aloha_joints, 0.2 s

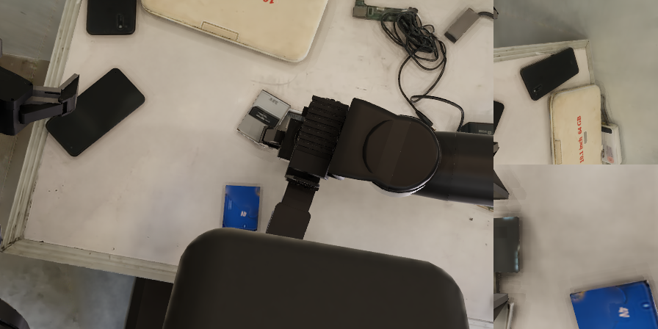R joints -69 -33 104 -117 37 11 77, 329 -31 12, 17 0 -98, 15 99 2, 90. L joints 22 9 25 -151 -12 71 -51, 359 335 130, 78 -22 -58, -26 -97 2, 107. Camera 126 47 853, 20 0 -98, 18 -98 3
[0.390, 0.158, 0.441, -2.627, -0.214, 1.231, -0.882, 1.00, -1.211, -0.569, 1.824, -2.035, 0.650, 0.198, 1.339, 0.84]

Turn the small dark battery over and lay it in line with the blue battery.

[0.390, 0.158, 0.441, -2.627, -0.214, 1.231, -0.882, 1.00, -1.206, -0.570, 1.832, -2.036, 0.668, 0.205, 1.335, 0.66]
